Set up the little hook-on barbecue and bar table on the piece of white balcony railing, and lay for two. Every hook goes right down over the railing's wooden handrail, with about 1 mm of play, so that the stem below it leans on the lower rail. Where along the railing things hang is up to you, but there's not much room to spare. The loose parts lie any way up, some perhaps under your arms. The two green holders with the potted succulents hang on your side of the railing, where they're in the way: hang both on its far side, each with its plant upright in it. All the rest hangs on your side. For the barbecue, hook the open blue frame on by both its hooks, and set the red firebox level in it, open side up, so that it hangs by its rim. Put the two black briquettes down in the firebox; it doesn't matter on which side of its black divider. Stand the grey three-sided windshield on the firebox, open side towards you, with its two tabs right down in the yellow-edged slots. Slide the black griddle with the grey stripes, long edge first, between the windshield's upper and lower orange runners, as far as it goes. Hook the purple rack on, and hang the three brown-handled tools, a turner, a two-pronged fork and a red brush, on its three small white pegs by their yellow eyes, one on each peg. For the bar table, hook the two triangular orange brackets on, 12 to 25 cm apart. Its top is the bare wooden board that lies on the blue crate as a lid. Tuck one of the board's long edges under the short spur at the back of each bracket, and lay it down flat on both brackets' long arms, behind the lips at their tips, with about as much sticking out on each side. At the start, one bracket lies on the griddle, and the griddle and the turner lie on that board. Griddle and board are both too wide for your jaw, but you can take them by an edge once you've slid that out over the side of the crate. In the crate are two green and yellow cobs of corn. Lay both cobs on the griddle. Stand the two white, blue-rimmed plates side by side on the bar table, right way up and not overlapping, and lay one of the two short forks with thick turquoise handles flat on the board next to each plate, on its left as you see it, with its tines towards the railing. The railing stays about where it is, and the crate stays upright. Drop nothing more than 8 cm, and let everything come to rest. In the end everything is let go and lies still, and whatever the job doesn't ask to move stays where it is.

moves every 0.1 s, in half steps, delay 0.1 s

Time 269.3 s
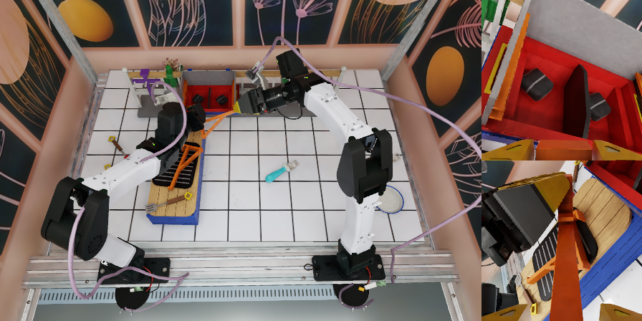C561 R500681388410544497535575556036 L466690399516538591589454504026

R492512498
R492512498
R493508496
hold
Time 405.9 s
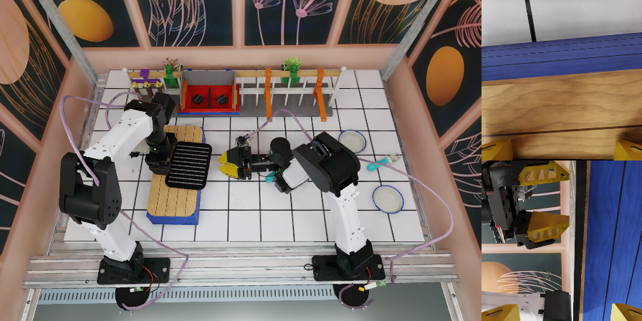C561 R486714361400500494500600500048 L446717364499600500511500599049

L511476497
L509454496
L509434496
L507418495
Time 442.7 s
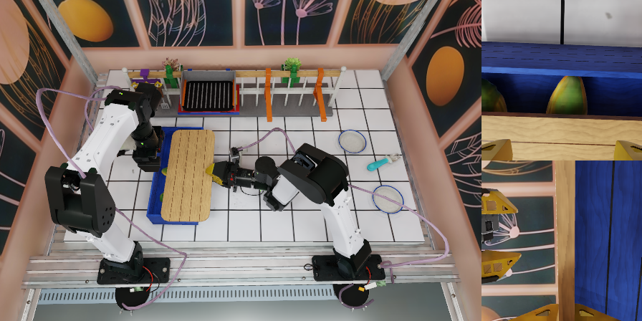C561 R476717357402502518502600500006 L441704360500600499499501600049

R509446457503506504496 L470434493500502500500
R516438461504512505496 L482454491
R524430468509518505496 L488472489
R537412477512526504496 L490482488
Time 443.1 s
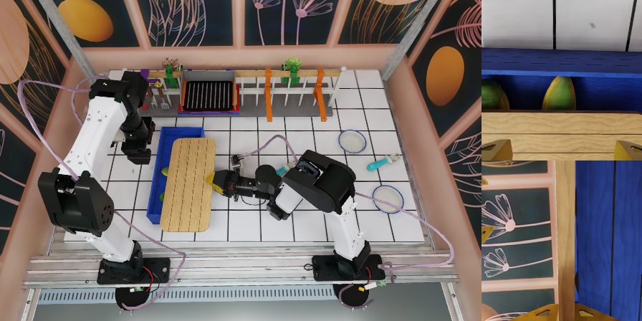C561 R477716348402506520505600497006 L436695361501600502499498600049

R549394485516534504496 L491484491
R557384492520540506496 L492484494
R563386497520542504496 L491484495
R553416503515536501496 L493488496
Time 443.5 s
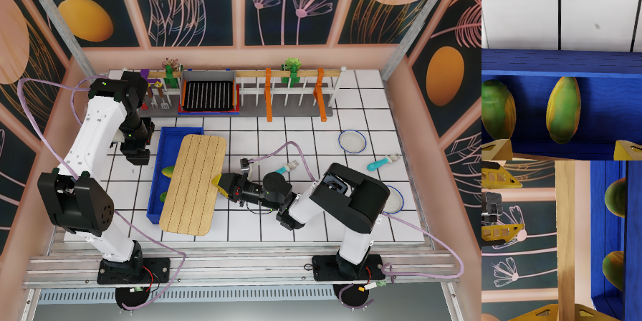C561 R483704343406505533506600500006 L436694360501600501499499600049

R560428507511538501496 L496494495
R564432507507538499496
R563436504507534499496
R562418511509534505496
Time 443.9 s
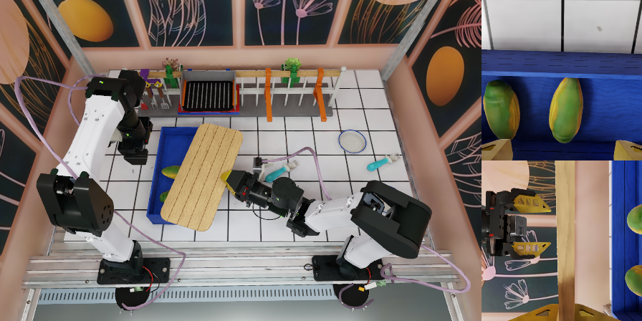C561 R490694342412504548506600502006 L435693359500600500499500600049

R562416515508536506496
R562420515505534507496
R566412522506536510496
R566406529505538512496
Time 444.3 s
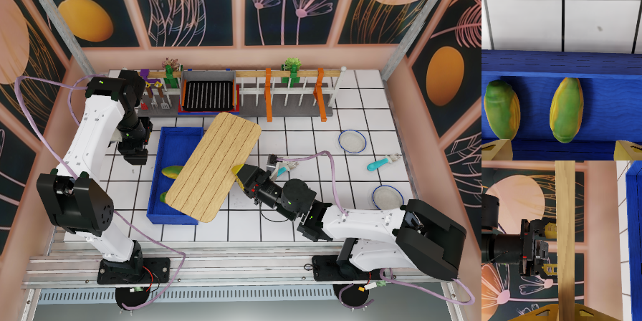C561 R498684343421502561505600503006 L435693359500600500499500600049

R563402531506536514496
R566398538504538518496
R574400544503540520496
R567414540502534517496
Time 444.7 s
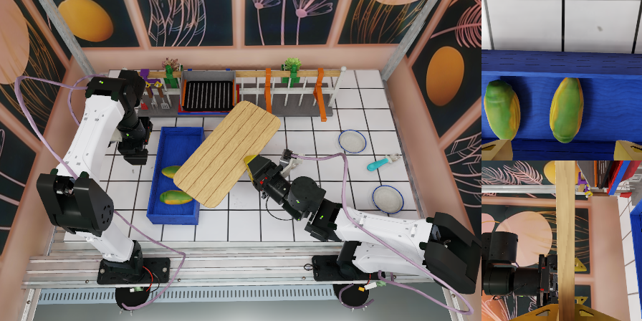C561 R506677347432502573505600502006 L435693359500600500499500600049

R572420548500536516496
R579424556499540515496
R567430545500532516496
R572432548502534517496
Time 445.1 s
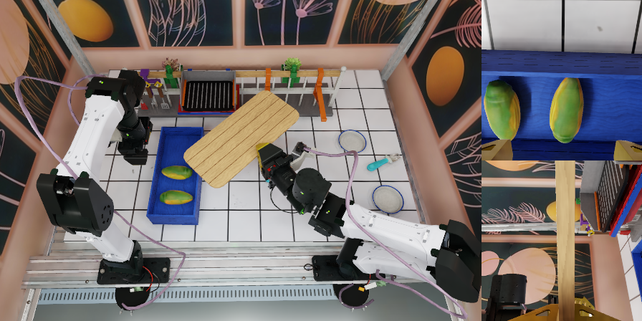C561 R514673355446503584504600499006 L435693359500600500499500600049

R576434550501534514496
R569436544503530515496
R574436549504534514496
R575444551502536513496
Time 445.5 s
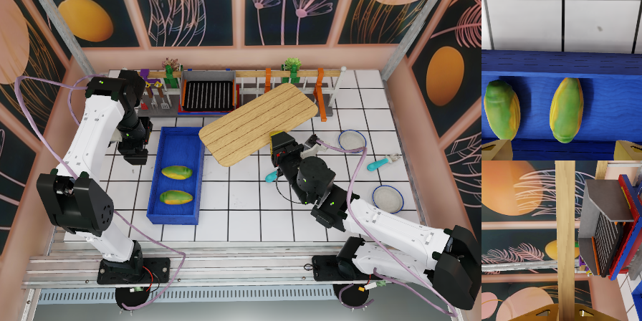C561 R523671363460506591504600495006 L435693359500600500499500600049

R568448548503532511496
R572452552505536512496
R574458553508538511496
R567456545508534511496
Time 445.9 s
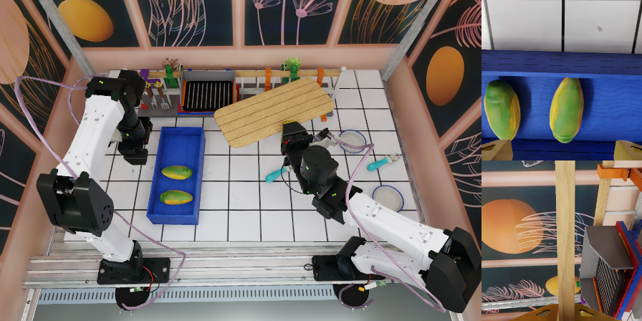C561 R532670371475508597503600492006 L435693359500600500499500600049

R572456548513538514496
R574450549517540518496
R563448543519534519496
R561460539520534518496
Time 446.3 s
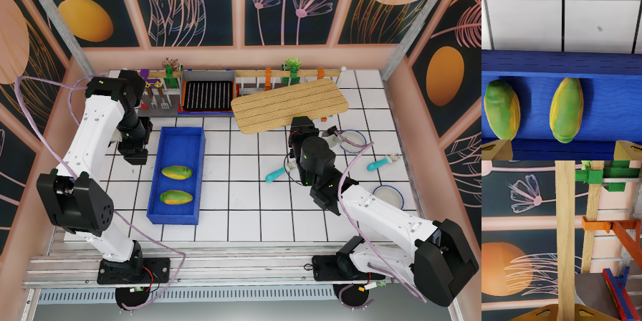C561 R540674378490512599504599489006 L435693359500600500499500600049

R558468536521532516496
R555478534519530515496
R553502533516530513496
R546518529513526509496
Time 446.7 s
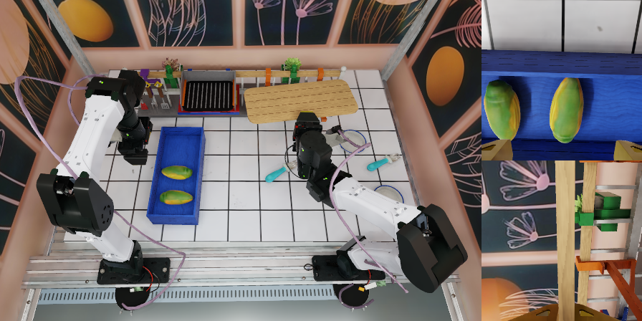C561 R547679385507511599502599489006 L435693359500600500499500600049

R537514520513520509496
R527516517511516508496
R517506516515512510496
R513494514517510511496
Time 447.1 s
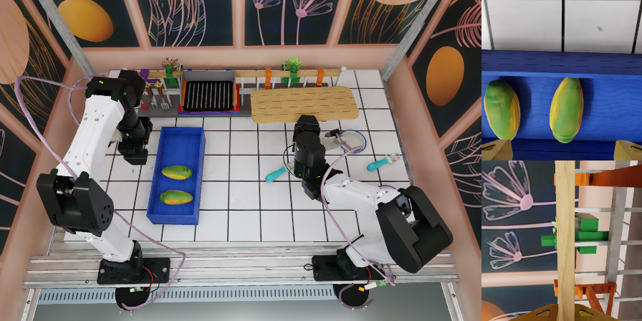C561 R550688389514513598503599487006 L435693359500600500499500600049

R508494511515508510496
R503488506515506510496
R502488505515504510496
R502488505513504509496
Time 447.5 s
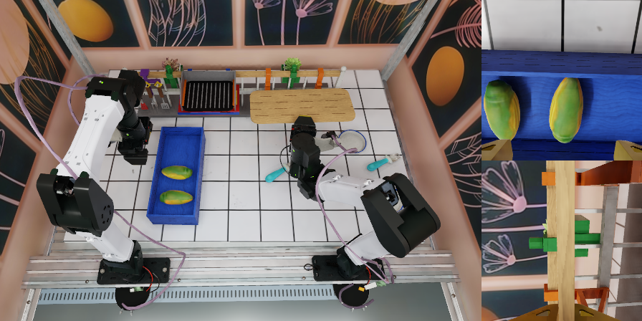C561 R549692391516512598503599488006 L435693359500600500499500600049

R504482502510504510496
R504478502511502508496
R500476504510502507496
R494480506510502507496
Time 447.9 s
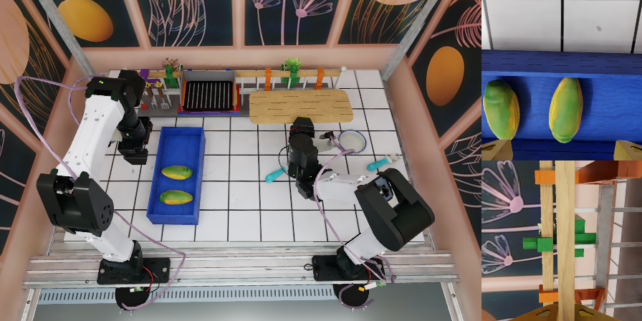C561 R549694392516512598502599488006 L435693360500600500499500600049

R491482509508500506496
R490474510510500507496
R494466511511500508496
R495466509510502507496
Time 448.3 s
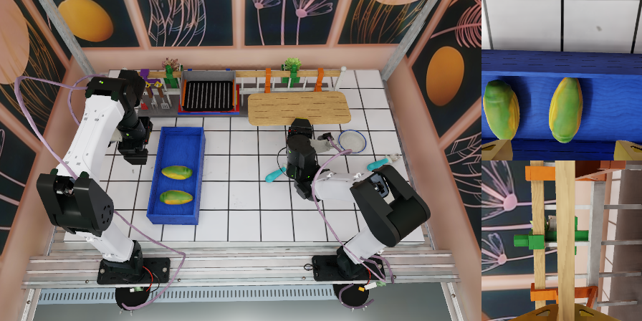C561 R548697392516513598503599487006 L435693360501600500499500600049

R496464507510502507496
R496464507510502507496
R498464508510502507496
R500464509510502507496
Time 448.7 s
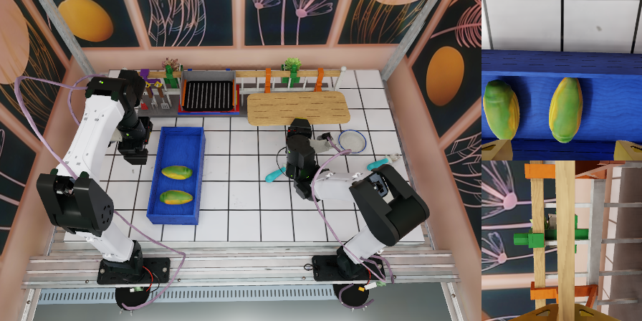C561 R547696392516513598503599487006 L435693360501600500499500600049

R501468507508502506496
R503476504507502504496
R504484500
R505488498
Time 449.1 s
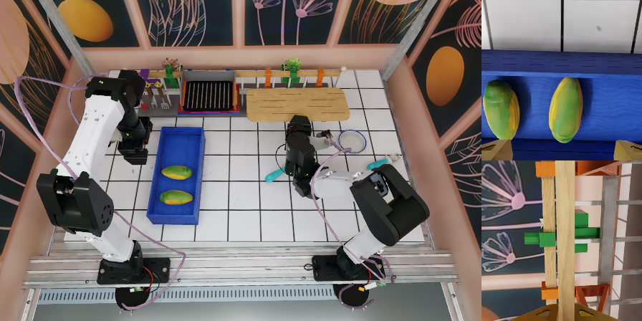C561 R546694394516511598501599489006 L435693360501600500499500600049

R503488499
R503488499
R503488499
R503488499
R503490499
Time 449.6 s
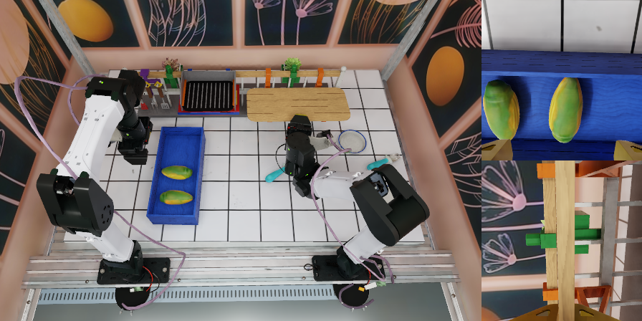C561 R547694394516510598501599489006 L435693360501600500499500600049

R503492499
R503496499
hold
hold
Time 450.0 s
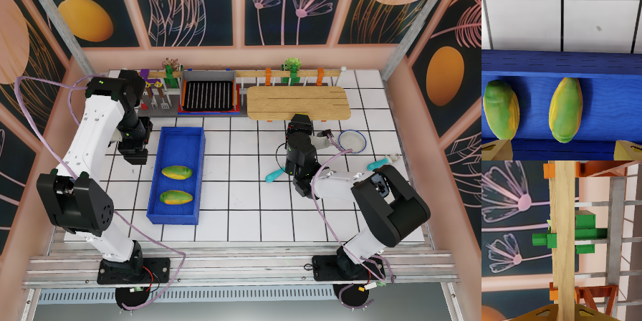C561 R547692393516509598499600491006 L435693360501600500499500600049

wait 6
R499514502
R498524504496498500496
R499538506
R498554508492498498496
R499560515492498498496
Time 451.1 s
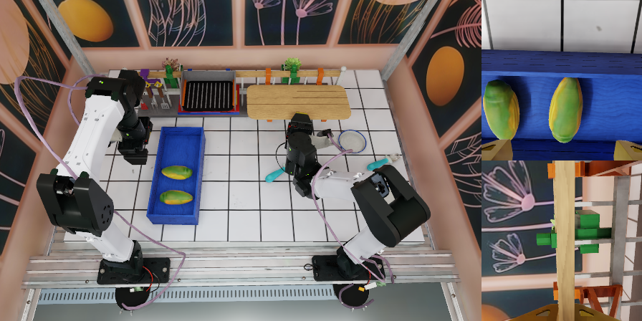C561 R547691394516507598499600493006 L435693360501600500499500600049

R498564521488498496496
R497552526490498497496
R494540528491496500496
R490526527495496502496
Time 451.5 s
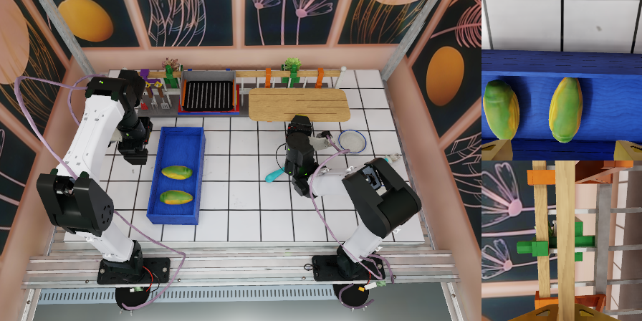C561 R548697396518510598501599490006 L435693360501600500499500600049

R488518527498494504496
R486520526497494501496
R488520527
R487516529499496502496
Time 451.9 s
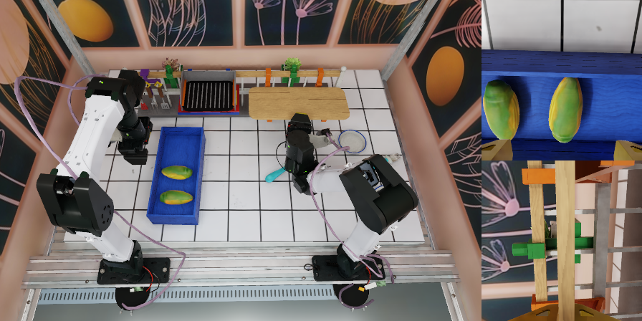C561 R548698398518510598500599490006 L435693360501600500499500600049

R487514532502496501496
R488516527
R489514521
R488510514
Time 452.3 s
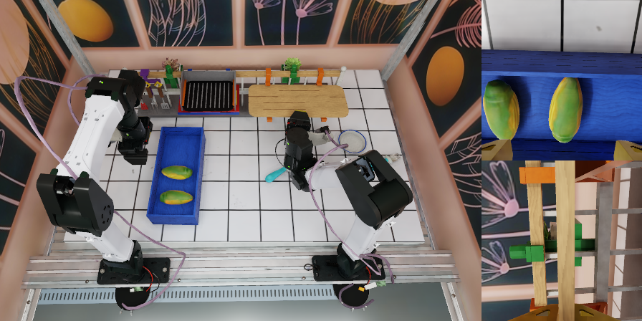C561 R548698401518509598500600490006 L435693360501600500499500600049

R488512514
R488512514
R490512510
R494510506
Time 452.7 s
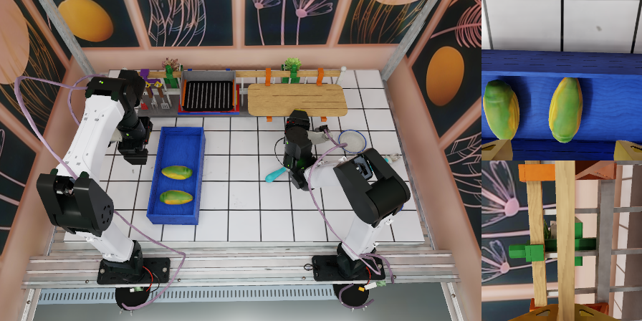C561 R547698402517509598500600491006 L435693360501600500499500600049

R495510504
R495510504
R496514503503496499496
R495518502507496499496
R496522500512496499496
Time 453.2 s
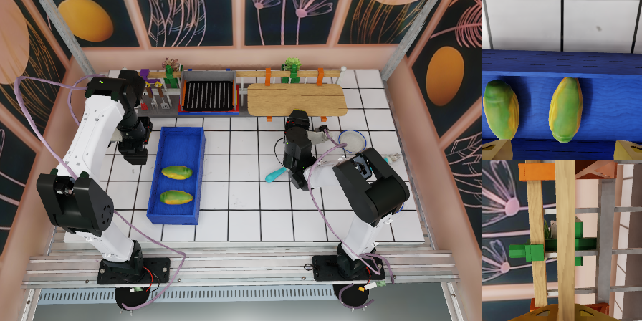C561 R547699402517508598500600492006 L435693360501600500499500600049

R495522497513496500496
R496522495516496500496
R494522494516496500496
R494516494510496498496
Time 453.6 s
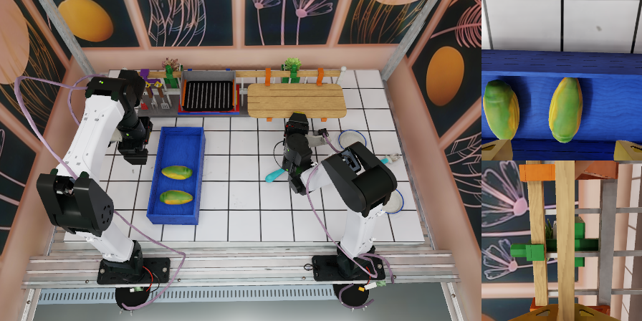C561 R547701402518501598500600499006 L435693360501600500499500600049

R496514495
R496514495
R496514495
R496514495
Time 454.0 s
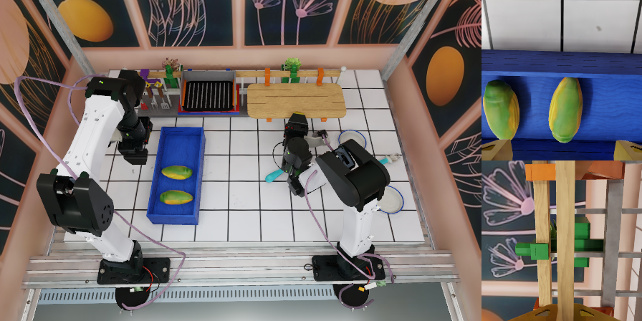C561 R547701402518496598501600504006 L435693360501600500499500600049

R496514495
R496514495
R496514495
R497508496499498502495
R500502500500500500495
R500502500500500500539
R500502500500500500539
R500506500498500499526
R501522498491500495500
R501526498489500494500
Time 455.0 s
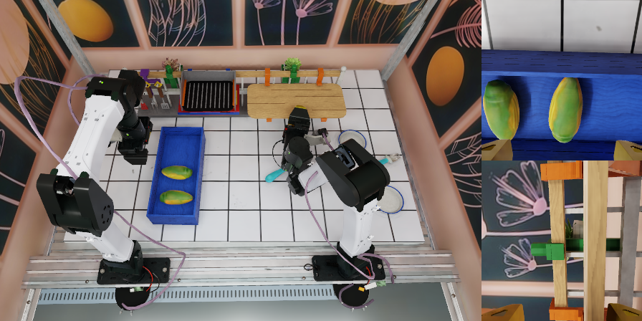C561 R547698402518492598498600509044 L435693360501600500499500600049

R501526498489500494500
R501526498489500494500
R501524498489500494500
R502522496491500495500
R502516496495500497500
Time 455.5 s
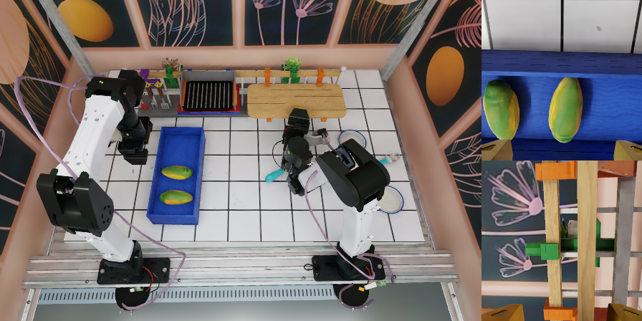C561 R547699403518494598499600506044 L435693360501600500499500600049

R502512496
R502510496
R502508496
R501506498
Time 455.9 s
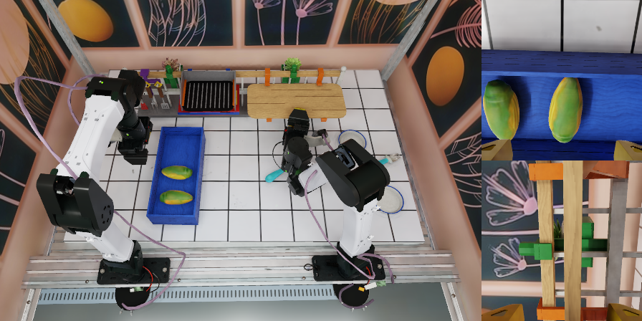C561 R547700402518495598500600505044 L435693360501600500499500600049

hold
hold
hold
hold
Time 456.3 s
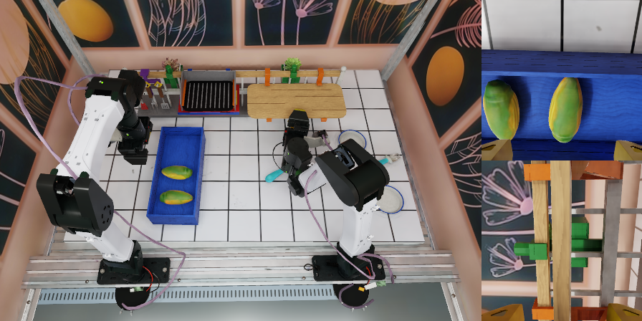C561 R547701402518496598501600504044 L435693360501600500499500600049

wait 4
R500496500
R500496500
hold
hold
R500496500
hold
hold
hold
R498500487 L512516507503500504516
R494504474 L523534512502500508516
R496504461 L543550514504498514509
R495496454 L557562512503498520500
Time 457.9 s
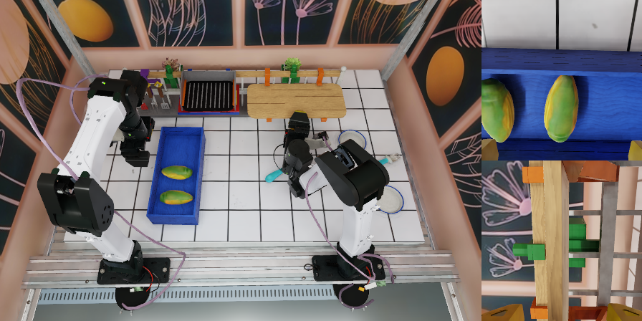C561 R548702401518496598501600504044 L436693361501600501499499600065

R496486466 L539548512502496517500
R495478470507502504500 L534546513502494517500
R497470476509504505500 L529546513501494519500
R496470473507504504500 L534554509499496520500
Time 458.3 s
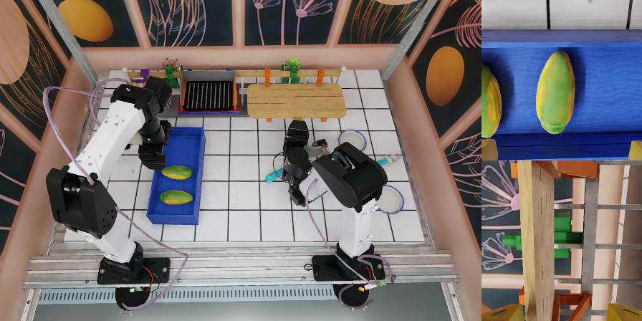C561 R547706396516499599502600501044 L445698361497600505502495600065

R495470475505504503500 L536552505497498519500
R498470478505504503500 L522546505498496517500
R500470484507504504500 L511540501494496515500
R501472489505504503500 L506540494492498514500
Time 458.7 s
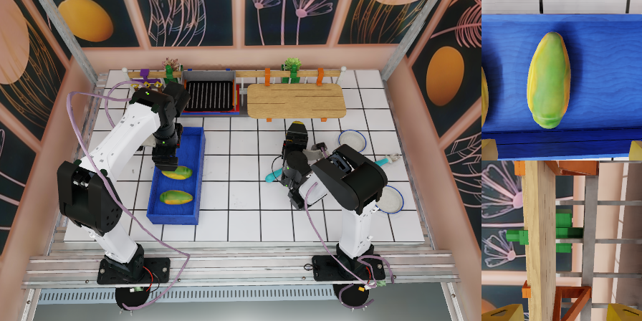C561 R546706393516498599502600501044 L452702363492599507502493600065

R500472491505502503500 L505540491490500515500
R498472490505502503500 L507540488490502515500
R498472492505502503500 L507540488489502517500
R497478494 L505538487487502516500
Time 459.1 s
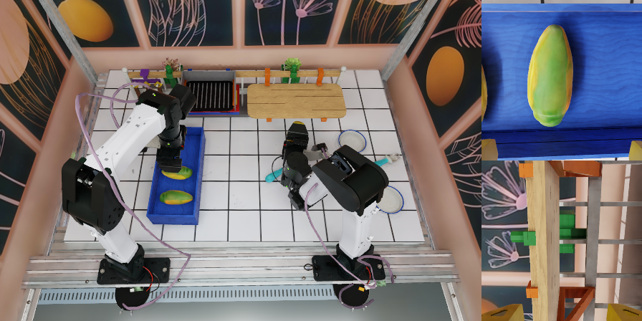C561 R546704392517497599501600503044 L454703362490599506503494600065

R500488496 L502536488488502514500
L497532489489500512500
L494528490491500513500
R498504499 L491528491491500513500
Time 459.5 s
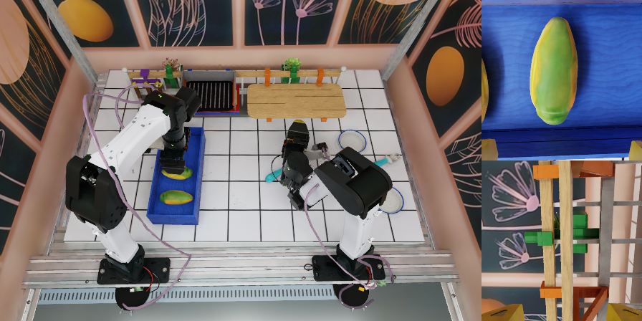C561 R546701391518495598499600505044 L456705362489599505504495600065

R497506501 L491528491491500513500
R497504501 L491528491491500513500
R499504502 L491528491491500513500
R499506502 L492524489492500511500
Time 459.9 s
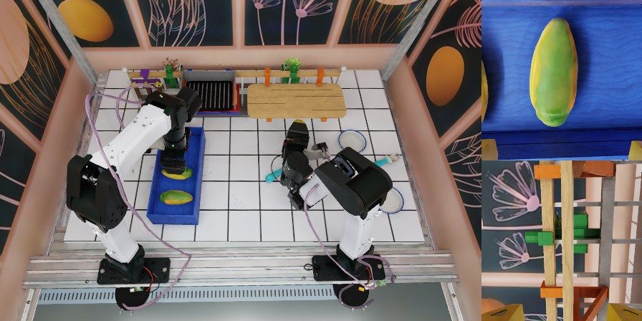C561 R546701391518495598500600505044 L456706362487599504503496600065

R499504502 L493514492494500508500
L496504495
L497500496
L497500496
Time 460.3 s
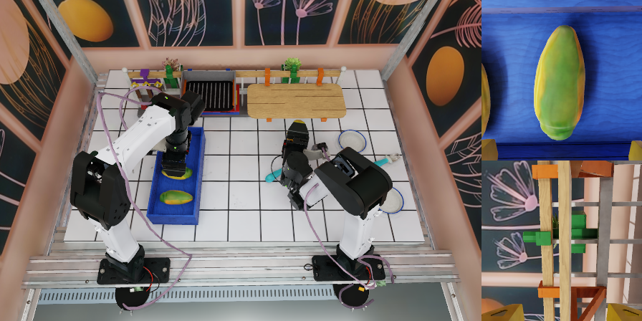C561 R546702391518496598501600504044 L455708361483599502504499600065

L498498495
L498498495
L500500496
L499500497
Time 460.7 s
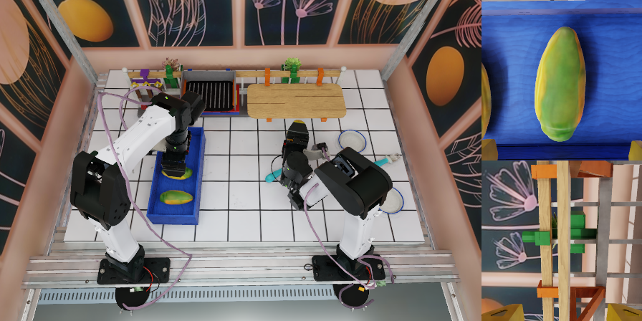C561 R546702391518496598501600504044 L455708361483599502503499600065

hold
L498510508504504497500
L498522517509506496500
L492544519510510494500
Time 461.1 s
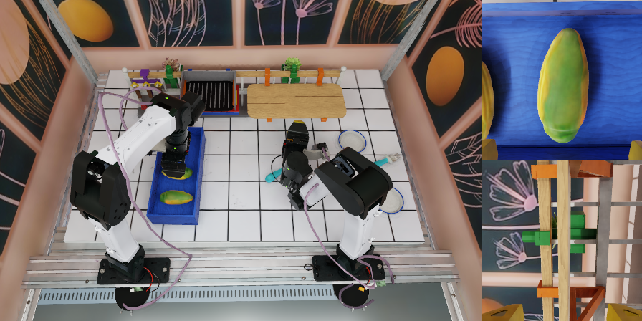C561 R546702391518496598501600504044 L455708360483598501504500600065

L491552525515512492500
L496536529518510492500
L500526534518508492500
L504516534518506492500
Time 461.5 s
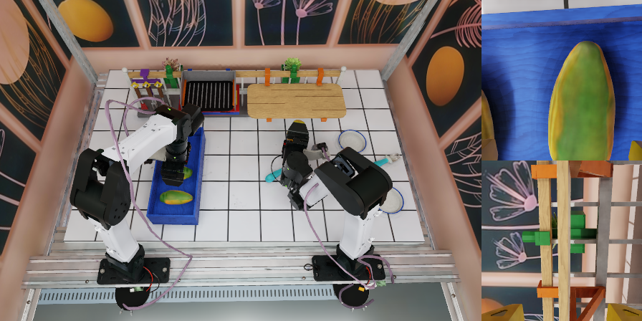C561 R546702391518496598501600504044 L453718358481598498507504600065

L503520529515504492500
L499520522512504495500
L501514523512502495500
L500512521509502496500
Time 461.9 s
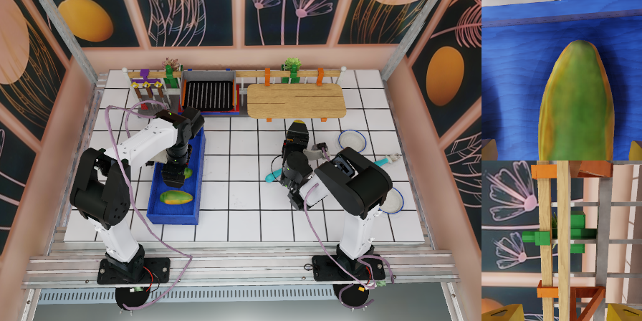C561 R546702391518496598501600504044 L453723359482598500510502600065

L498512517509502496500
L497516514506502497500
L496518512505502498500
L497516514
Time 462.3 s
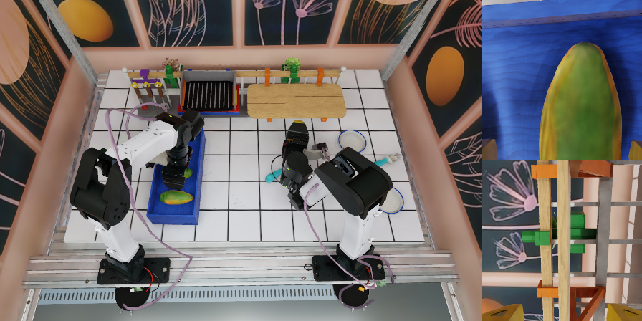C561 R546702391518496598501600504044 L453724358482598500510502600065

L497512514505502498500
L498510517505502498500
L499506520506502497500
L499504520506502497500
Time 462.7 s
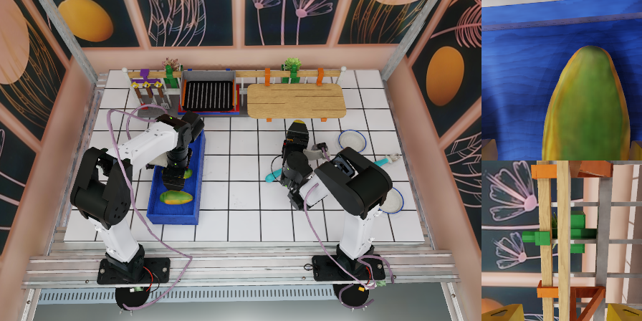C561 R546702391518496598501600504044 L452726358482598499510502599065

L499502518506502497500
L499502518506502497500
L500502516506500497500
L501502512
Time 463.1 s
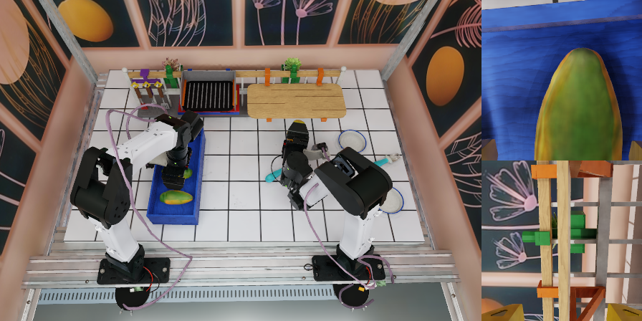C561 R546702391518496598501600504044 L452726359483598501510501599065

L502502505
hold
hold
hold
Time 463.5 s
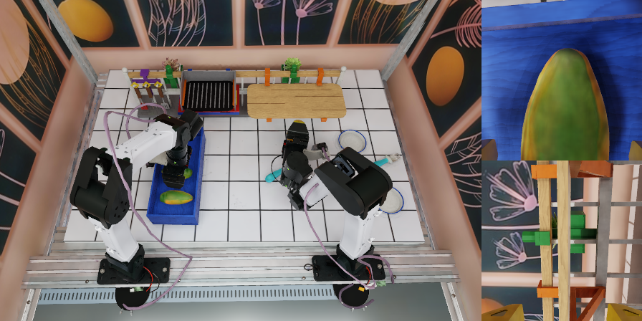C561 R546702391518496598501600504044 L452726360484599503510499599065

hold
L499500497500500500461
L498500499500500500461
L500498500500500500479
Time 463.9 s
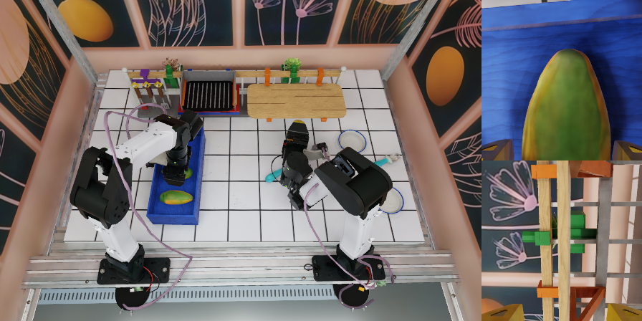C561 R546702391518496598501600504044 L452727360483599502510499599041

L500498500500500500493
L500498500500500500493
L500498500500500500493
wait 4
L499480497
L497462496497500501490
L497438494
L497418494500500500504
